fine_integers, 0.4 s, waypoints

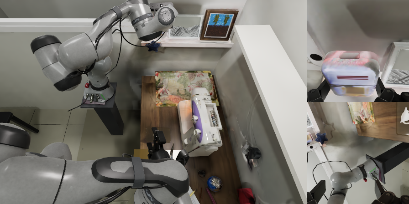R 364 -141 352, -29 86 -41, -25 -48 -84, 88. L 394 500 436, -7 74 -67, 100 7 -2, 81. Camera 376 -380 1064, -1 50 -86, 100 1 0
36375,-14074,35235,-20234,713,4646,8809,39353,49984,43633,-16564,-17672,-7151,8084

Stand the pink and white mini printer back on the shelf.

36374,-14093,35241,-20226,713,4640,8840,39872,51322,41868,-16831,-17417,-7189,4062
